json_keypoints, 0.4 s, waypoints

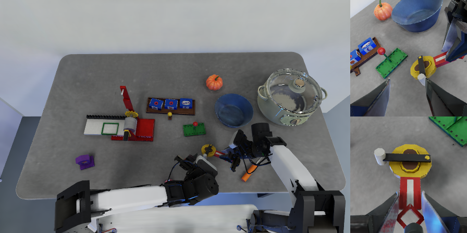R 262 -199 80, 15 63 -76, 83 -50 -24, 25. L 224 -98 155, 78 -32 -54, -55 -77 -33, 41. Camera -2 3 914, 47 -1 -88, -3 -100 0
{"right": {"points": [244.0, -273.9, 171.6, 243.1, -187.5, 85.3, 280.7, -209.9, 74.3]}, "left": {"points": [130.5, -59.6, 219.8, 207.1, -121.4, 144.6, 240.4, -74.6, 164.8]}}

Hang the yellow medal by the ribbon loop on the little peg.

{"right": {"points": [248.3, -221.4, 227.1, 246.5, -131.6, 147.0, 259.3, -142.8, 136.5]}, "left": {"points": [102.0, -12.1, 238.7, 194.0, -76.4, 186.2, 222.8, -32.3, 219.6]}}
